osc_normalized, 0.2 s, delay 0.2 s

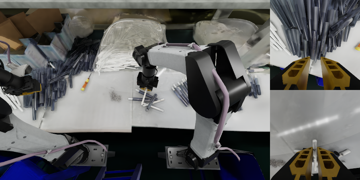R 318 -48 28, -3 -1 -100, -27 -96 2, 8. L 257 484 98, 18 5 -98, 32 -95 1, 24. Camera 11 2 573, 48 2 -88, 2 -100 -1

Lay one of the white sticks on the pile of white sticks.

[0.161, 0.149, 0.136, -0.030, -0.201, 0.375, 1.00, 0.000, 0.000, 0.000, 0.000, 0.000, 0.000, 0.50]
